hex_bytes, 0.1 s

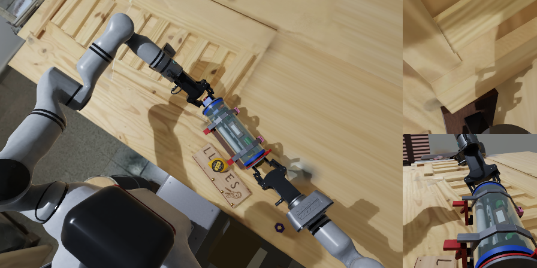R 118 648 31, -53 47 70, 80 0 60, 38. L -43 649 245, 66 64 -39, 73 -42 54, 32. Camera 763, -10 97 20, 99 10 0

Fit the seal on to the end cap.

80D7F47828058027FA4DE800800800800800800FFF
